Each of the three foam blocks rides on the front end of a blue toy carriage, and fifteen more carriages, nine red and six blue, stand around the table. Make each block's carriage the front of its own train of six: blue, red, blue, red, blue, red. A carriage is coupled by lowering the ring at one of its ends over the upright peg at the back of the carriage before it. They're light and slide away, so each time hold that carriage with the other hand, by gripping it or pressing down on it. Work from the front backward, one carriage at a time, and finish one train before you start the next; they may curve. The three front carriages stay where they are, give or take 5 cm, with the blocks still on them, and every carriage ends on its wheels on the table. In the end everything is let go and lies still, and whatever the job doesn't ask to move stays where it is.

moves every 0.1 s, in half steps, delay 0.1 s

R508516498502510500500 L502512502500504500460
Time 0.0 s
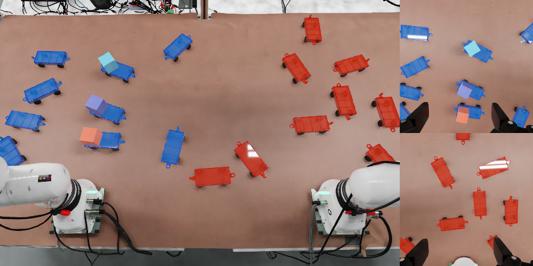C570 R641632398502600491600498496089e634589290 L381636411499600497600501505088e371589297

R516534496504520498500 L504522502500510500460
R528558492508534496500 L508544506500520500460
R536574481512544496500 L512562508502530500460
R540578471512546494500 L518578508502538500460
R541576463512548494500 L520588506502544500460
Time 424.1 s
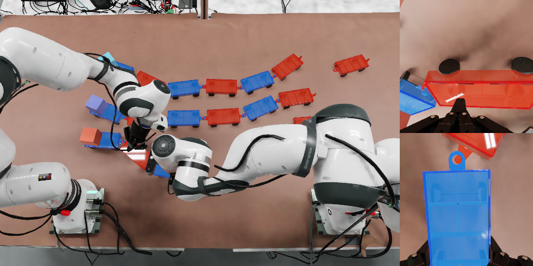C570 R472752299501600500520499598072e569619280 L419747322450577460569507428000e380602323

R496506502 L506522510506500496500
R496506502 L506522510506500496500
R496506502 L506522510506500496500
R496506502 L506522510506500496500
R496506502 L506522510506500496500
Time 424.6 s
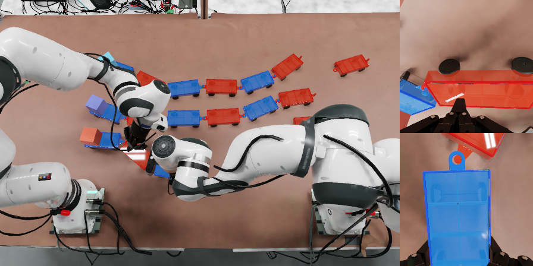C570 R472752299501600500520499598072e568620280 L419747322450577460569507428000e380602323

R496506502 L506522510506500496500
R498506502 L506522510506500496500
R498504502 L506522508506500496500
R498504502 L506522510506500496500
L506522510506500496500
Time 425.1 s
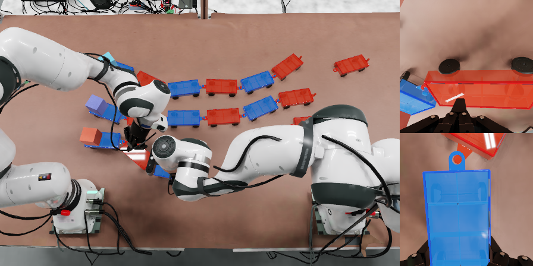C570 R472753299501600501520499598072e568620280 L419747322450577460569507428000e380602323

R498504502 L506522510506500496500
R498504500 L506522510506500496500
R498504500 L506522510506500496500
R498504500 L506522508506500496500
R498506500 L506522510506500496500
R498506500 L506522510506500496500
R498508500 L506522508506500496500
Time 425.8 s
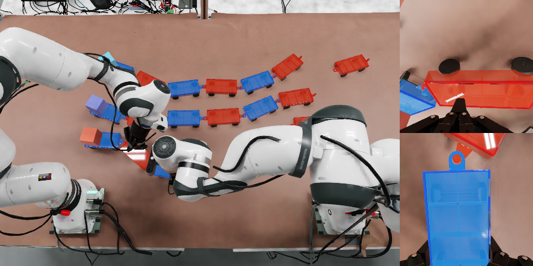C570 R472754299501600501520499598072e567621280 L419747322450577460569507428000e380602323

R498508500 L506522510506500496500
R498508500 L506522510506500496500
R498506500 L506522510506500496500
L506522510506500496500
L506522508506500496500
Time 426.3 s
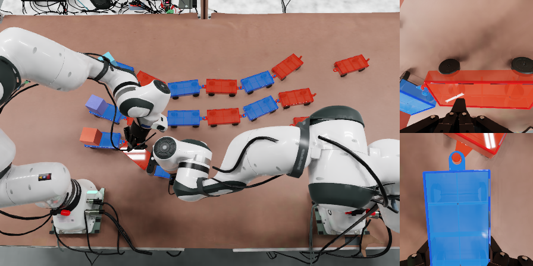C570 R472756299501600501520499598072e567622280 L419747322450577460569507428000e380602323

L506522510506500496500
L506522508506500496500
L506522508506500496500
L506522508506500496500
L506522508506500496500
L506522510506500496500
L506522510506500496500
L506522508506500496500
L506522508506500496500
L506522508506500496500
R500500498498500500517 L506522508506500496500
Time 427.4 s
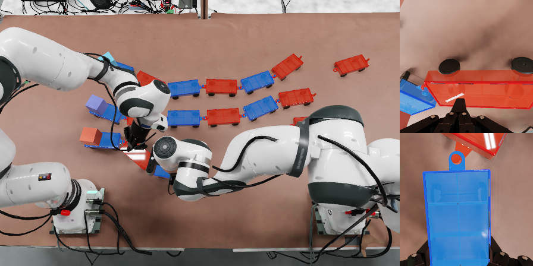C570 R471756299500600501521499598072e567622281 L419747322450577460569507428000e380602323

R500500498498500500517 L506522508506500496500
R500500498498500500517 L506522508506500496500
R500500498498500500513 L506522508506500496500
R500500498 L506522508506500496500
L506522508506500496500
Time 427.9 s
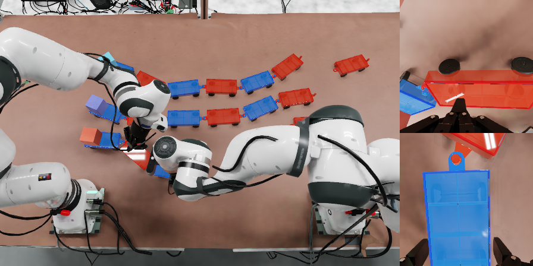C570 R471756299500600500521500598088e567622281 L419747322450577460569507428000e380602323

L506522510506500496500
L506522508506500496500
L506522508506500496500
L506522508506500496500
L506522508506500496500
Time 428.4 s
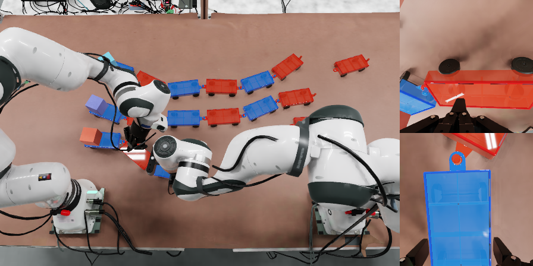C570 R471756299500600500521500598088e567622281 L419747322450577460569507428000e380602323

R502494500 L506522508506500496500
R502488500 L506522508506500496500
R502482500 L506522508506500496500
R502476500 L506522508506500496500
R506474500 L506522508506500496500
R508476500 L506522508506500496500
R512480500 L506522508506500496500
R512484500 L506522508506500496500
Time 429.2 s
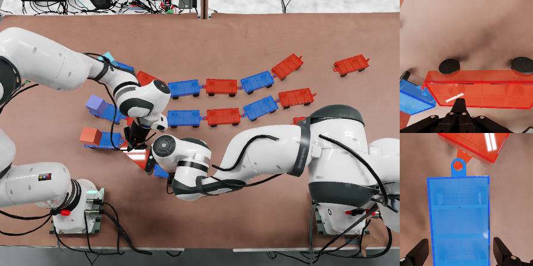C570 R470754299499600500521500598088e567621281 L419747322450577460569507428000e380602323

R514486498 L506522508506500496500
R514488498 L506522508506500496500
R514488498 L506522508506500496500
R514488498 L506522508506500496500
R514488498 L506522508506500496500
R514488498 L506522508506500496500
R512488498 L506522508506500496500
R510490500 L506522508506500496500
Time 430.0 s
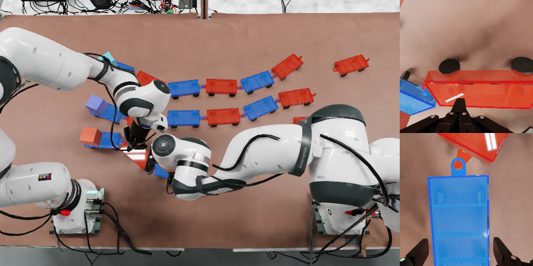C570 R470753299500600499521501598088e568621281 L419747322450577460569507428000e380602323

R508494500 L506522508506500496500
R508498500 L506522508506500496500
R508502500 L506522508506500496500
R506504500 L506522508506500496500
R504504500 L506522508506500496500
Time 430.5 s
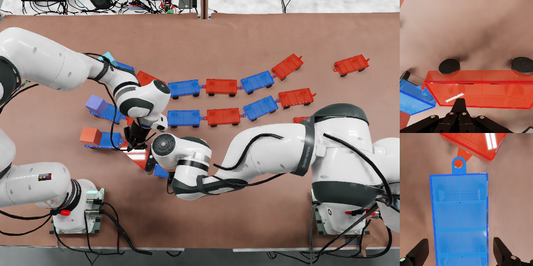C570 R471752299500600499521501598088e568620281 L419747322450577460569507428000e380602323

R502504500 L506522508506500496500
R502502500 L506522508506500496500
L506522508506500496500
L506522508506500496500
L506522508506500496500
L506522508506500496500
L506522508506500496500
L506522508506500496500
L506522508506500496500
L506522508506500496500
R498470502 L506522508506500496500
R498440502 L506522508506500496500
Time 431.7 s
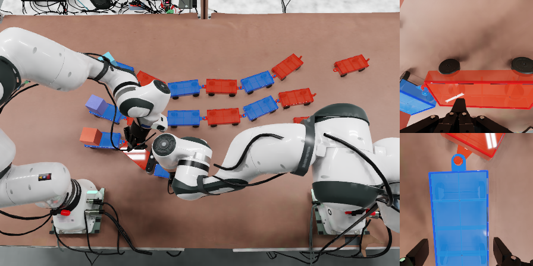C570 R472752299501600499521501598088e569619281 L419747322450577460569507428000e380602323

R500442502 L506522508506500496500
R524436514502498500500 L506522508506500496500
R546440525 L506522508506500496500
R565440537502496500500 L506522508506500496500
R557456533 L506522508506500496500
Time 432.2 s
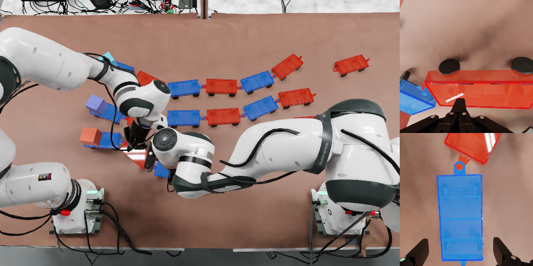C570 R474740301499600499520501598088e575613281 L419747322450577460569507428000e380602323

R565466537 L506522508506500496500
R571476543502494500500 L506522508506500496500
R579482549502494500500 L506522508506500496500
R563488543502494502500 L506522508506500496500
R567488545504496504500 L506512508506500496500
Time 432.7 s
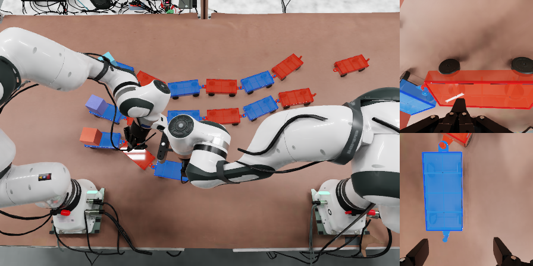C570 R485735307499600499517501598088e583605282 L419747322450577460569507428000e380602323

R569490547504494504500 L508504508506500496500
R577492551504494504500 L508496508506500496500
R563492543502496504500 L508494508506500496500
R565492545502496504500 L510476506508502496500
R567492547502494504500 L510458504508504496500
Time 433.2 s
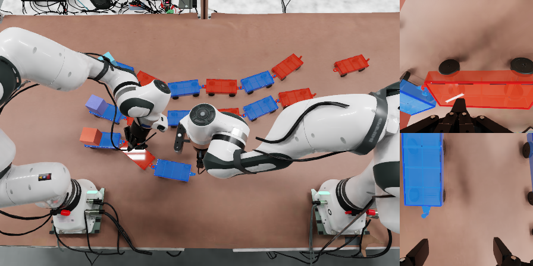C570 R500734316498600499514501599088e591599283 L420747322451578461568507427000e380602322

R573494551502494504500 L506442500508506496500
R559494543502496504500 L498444502506506498500
R561492543502496504500 L494444500510516496500
R563492545502496504500 L494450496512522494500
R571492549502494506500 L496452488512528494500
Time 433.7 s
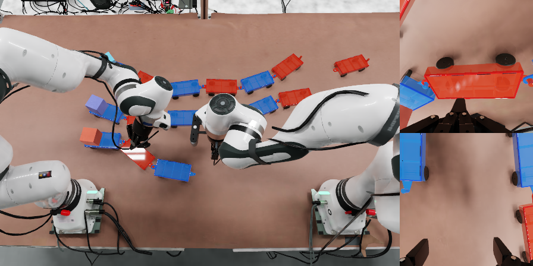C570 R513735323498600499511501599088e599596285 L425739322453581464565504424000e380597315

R557492543502496506500 L490462492514524496500
R561490543502496506500 L488474496514526494500e534452365
R563490543502496506500 L490484498516526492500
R569490549500496506500 L494490498516528490500
R555490541 L488494504516524494500
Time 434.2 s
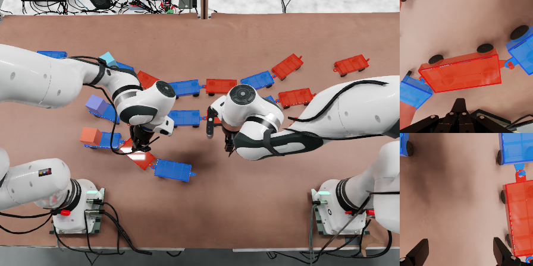C570 R525735330496600500508500600088e605593285 L428734318454584472554502416000e383592302

R557490543500496504500 L486498510518526494500
R559488545502496506500 L488500510518526494500
R565490551502496506500 L494502508516530492500
R553490543502496506500 L490502510516524494500
R557488545500496506500 L494500510516526492500
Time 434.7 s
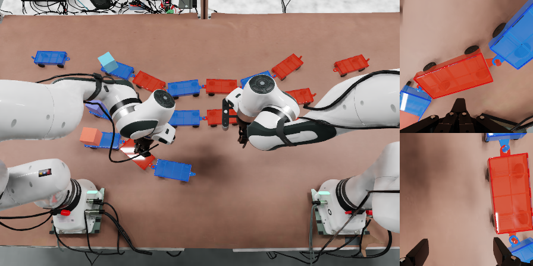C570 R540735339495600500504501600088e612591286 L431733315457588483539501408000e388589281

R559488547500496506500 L498500510516526490500
R565488553502496506500 L500500510514528488500
R553488545502498506500 L496500512514522490500
R555488545502498506500 L496500510514524490500
R557488547502496506500 L498500510512526488500
